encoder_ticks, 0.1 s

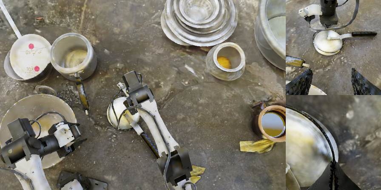R joints 40 141 127 -69 -3 -13, 383 104 41, 6 12 -99, 80 -60 -3, 4. L joints 46 66 63 -89 51 93, 199 251 217, 53 -56 -64, -73 -69 0, 58. Camera 186 22 1095, 22 6 -97, 26 -97 0
2503,3647,3498,1260,2015,1897,4,2574,2803,2763,1039,2623,3109,58

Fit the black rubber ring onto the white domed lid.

2503,3647,3498,1260,2013,1897,0,2574,2803,2763,1039,2623,3109,58
